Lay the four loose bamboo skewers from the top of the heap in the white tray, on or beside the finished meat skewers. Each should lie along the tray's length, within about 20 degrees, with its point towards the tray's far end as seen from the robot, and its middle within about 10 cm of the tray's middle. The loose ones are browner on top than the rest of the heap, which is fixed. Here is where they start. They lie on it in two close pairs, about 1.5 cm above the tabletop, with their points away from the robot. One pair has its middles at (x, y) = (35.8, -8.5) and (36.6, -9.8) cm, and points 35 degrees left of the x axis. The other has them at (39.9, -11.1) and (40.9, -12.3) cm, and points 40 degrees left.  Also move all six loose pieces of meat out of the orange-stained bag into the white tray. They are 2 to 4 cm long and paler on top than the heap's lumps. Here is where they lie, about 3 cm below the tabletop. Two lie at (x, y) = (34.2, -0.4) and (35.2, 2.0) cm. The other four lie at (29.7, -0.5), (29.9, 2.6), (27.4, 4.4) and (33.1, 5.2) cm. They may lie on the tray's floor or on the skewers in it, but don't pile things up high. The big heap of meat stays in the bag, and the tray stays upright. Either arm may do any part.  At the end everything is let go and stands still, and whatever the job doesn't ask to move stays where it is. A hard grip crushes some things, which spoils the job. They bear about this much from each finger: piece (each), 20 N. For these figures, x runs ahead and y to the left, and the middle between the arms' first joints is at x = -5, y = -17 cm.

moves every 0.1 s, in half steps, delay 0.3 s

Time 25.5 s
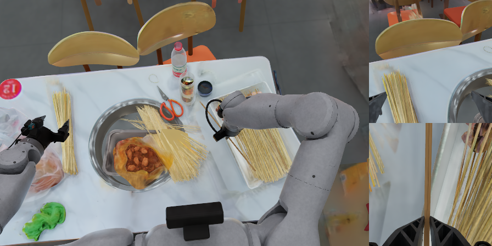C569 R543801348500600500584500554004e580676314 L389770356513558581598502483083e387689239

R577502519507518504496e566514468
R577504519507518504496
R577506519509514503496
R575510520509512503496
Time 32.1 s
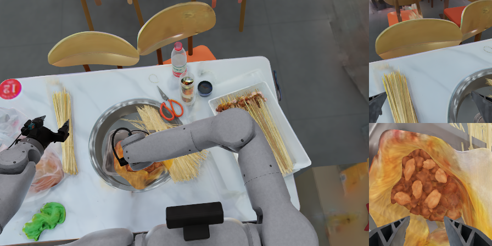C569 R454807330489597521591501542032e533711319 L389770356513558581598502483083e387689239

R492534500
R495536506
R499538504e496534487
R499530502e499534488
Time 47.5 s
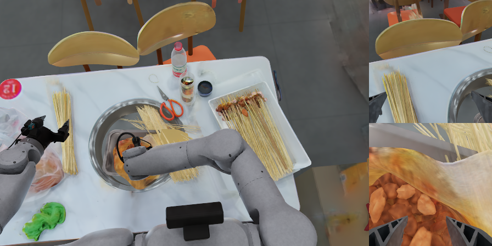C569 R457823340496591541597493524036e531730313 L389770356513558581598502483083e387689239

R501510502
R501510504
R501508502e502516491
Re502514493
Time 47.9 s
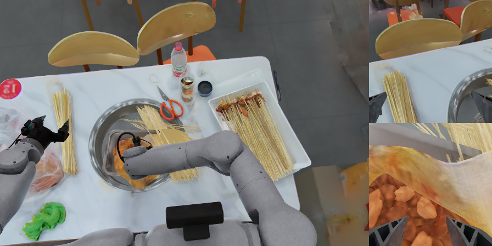C569 R457826341496591541597493524036e530732312 L389770356513558581598502483083e387689239

R501504498
R504500501
hold
hold
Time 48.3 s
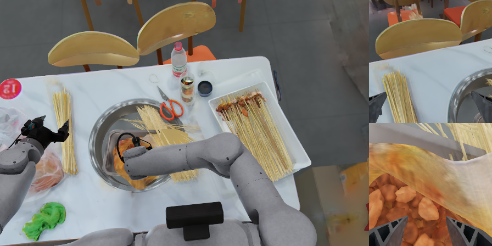C569 R457827341496591541597493524036e530733311 L389770356513558581598502483083e387689239

hold
hold
R499508504
R498516507
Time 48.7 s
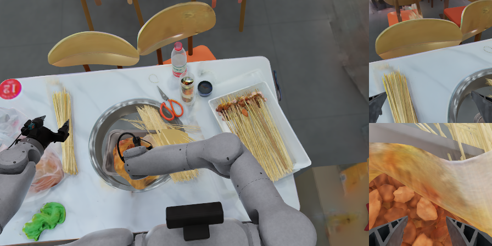C569 R457827341496591541597493524036e530734311 L389770356513558581598502483083e387689239

R498518507
R499516502
R499514502
R496512501
R496512501
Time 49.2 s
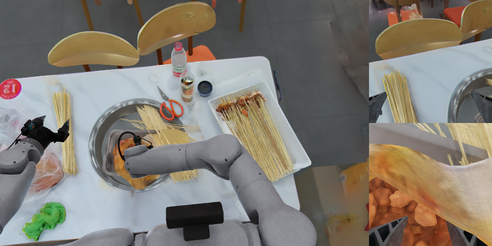C569 R457829343496591540597493524036e529734310 L389770356513558581598502483083e387689239

R496512501
R498510501e499516490
R498504499e500514492
R501504496
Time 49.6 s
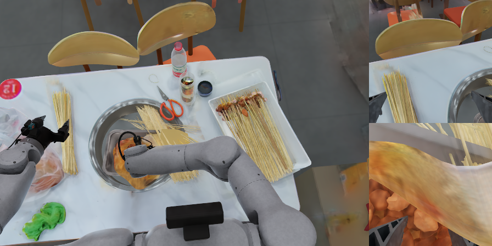C569 R457831344497591540597493523036e529736309 L389770356513558581598502483083e387689239

hold
hold
hold
hold
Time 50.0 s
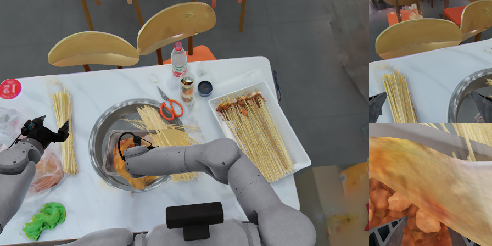C569 R456832343496591540597493524036e528737308 L389770356513558581598502483083e387689239

R501500502499500498495
R501500502499500498495
R498500499500500500492
R497500497500500500492
R497500497500500500492
R498500499500500500492
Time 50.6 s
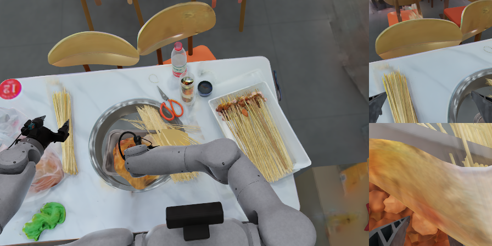C569 R457832344497591540597493524030e528737308 L389770356513558581598502483083e387689239

R500500500500500500492
R502500499500500500492
R502500499500500500492
R502500501500500500495
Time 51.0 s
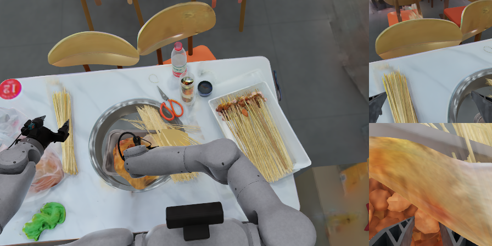C569 R456832344497591540597493524021e528737308 L389770356513558581598502483083e387689239

R503500503500500500495
R503486495500500500506
R501472489
R500444479
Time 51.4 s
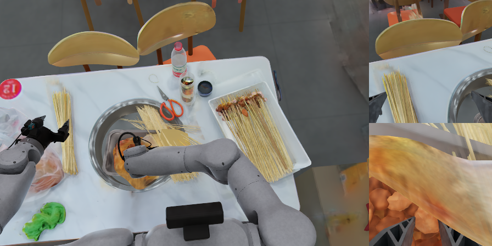C569 R457832343497591540597493524020e529737308 L389770356513558581598502483083e387689239

R500424471
R499414467
R501412468
R499444484
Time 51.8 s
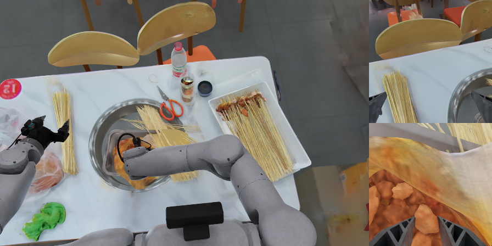C569 R457823339498592540597492524020e532734311 L389770356513558581598502483083e387689239

R498478499
hold
hold
hold
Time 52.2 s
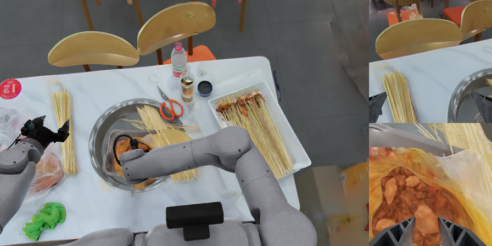C569 R457812334497592540597493524020e535730314 L389770356513558581598502483083e387689239

hold
R521466492
R541434484
R557442496502498501500
R568468511e565450529
R573482516502498501500e564446525
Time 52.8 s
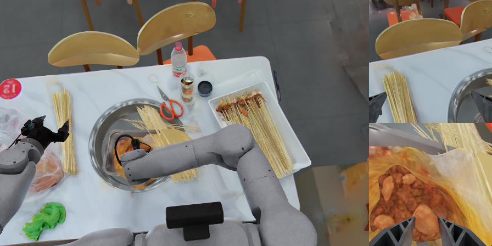C569 R461806332497592540597493524020e539727317 L389770356513558581598502483083e387689239

R574486526506496500500
R576494525
R576500523
R576500523502498499500e568466503
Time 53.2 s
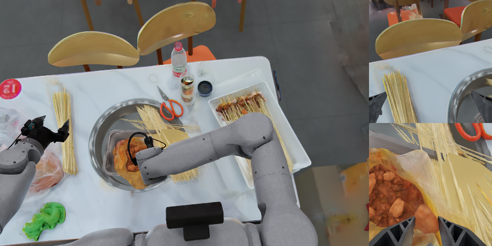C569 R474801334495591542596494526020e551719321 L389770356513558581598502483083e387689239

R576500523e567462501
R578498525504498499500
R576500525504496501500
R578502523
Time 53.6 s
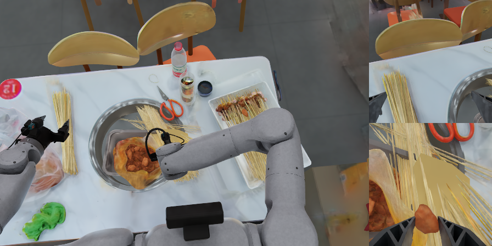C569 R489801338494590542596493527020e565714321 L389770356513558581598502483083e387689239

R580500522
R577500521502498499500
R577500521
R577500521502498499500
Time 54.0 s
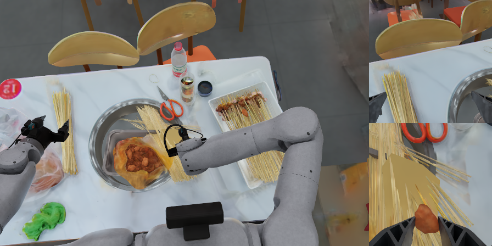C569 R501801342493590544595493529020e577710319 L389770356513558581598502483083e387689239

R578500523
R580500522502500499500
R577500521502500501500e567496453
R577500521502498501500e566498449
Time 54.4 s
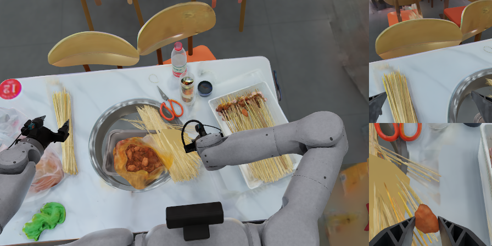C569 R517801346491589545595493532020e592706313 L389770356513558581598502483083e387689239

R578504519
R578504519502500499500
R579500520
R582502522
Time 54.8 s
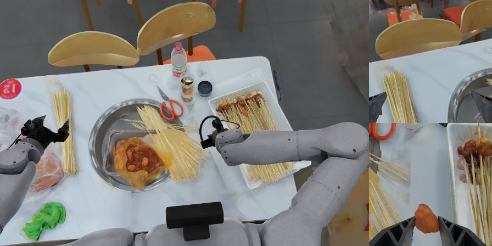C569 R531801350490588546594493534020e603704304 L389770356513558581598502483083e387689239

R580500524502500499500
R579506527
R577512527
R570514525502502499500
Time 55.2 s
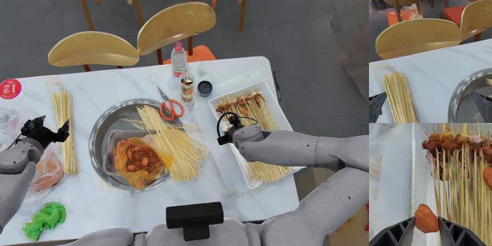C569 R545800354488587547593493536020e612702295 L389770356513558581598502483083e387689239

R547510517e515508475
R532520516
R520528517
R517528516
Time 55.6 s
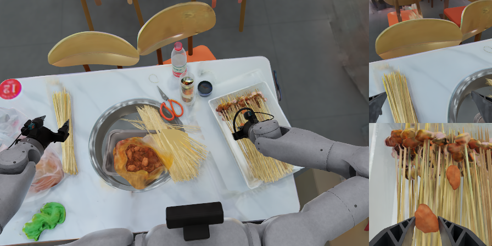C569 R556802359488587548593493535020e616702289 L389770356513558581598502483083e387689239

R512524511
R509522508
R508518506
R506514505
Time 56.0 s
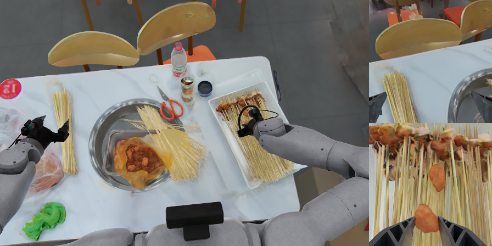C569 R560806362489587549594493535020e615703289 L389770356513558581598502483083e387689239

R506514505
R504514505
R503512503
R505512503
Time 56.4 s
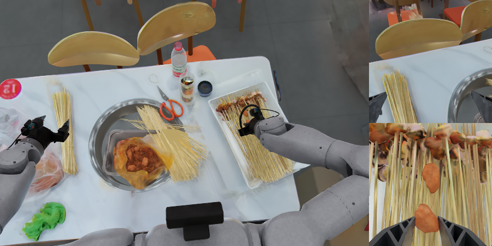C569 R562809364489587548594493534020e615704291 L389770356513558581598502483083e387689239

R502510501
R502508499
R499504498
R499504498
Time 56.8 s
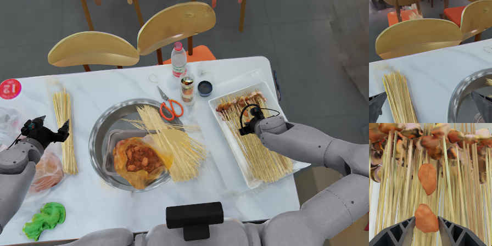C569 R563810365489587548594493534020e614705292 L389770356513558581598502483083e387689239

R499504498
R499504498
hold
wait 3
R501498498500498500517
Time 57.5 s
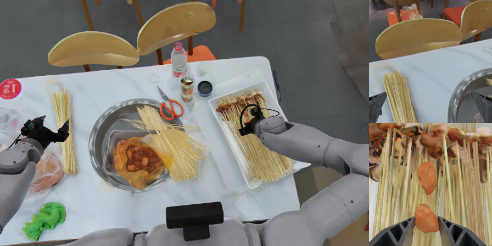C569 R563811365489587548593493535020e614705292 L389770356513558581598502483083e387689239

R501494496500498500517
R503482491500500500511
R505472488
R496462480
R488454474
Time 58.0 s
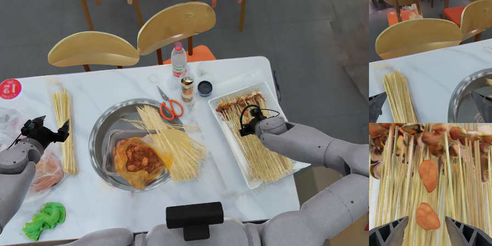C569 R563810364488587548593493536036e614704291 L389770356513558581598502483083e387689239

R468462476
R458472483
R439484483501502502500
R428488482499502502500
